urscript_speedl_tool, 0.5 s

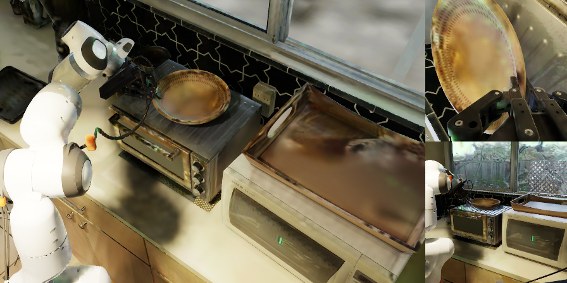R -185 1028 1093, 65 76 -1, -76 65 2, 13. Camera 1579, 0 75 66, 100 0 0

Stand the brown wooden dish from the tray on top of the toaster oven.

speedl(in_tool([0.000, 0.001, -0.001, -0.01, 0.00, -0.01]), a=5)
rq_move(254)
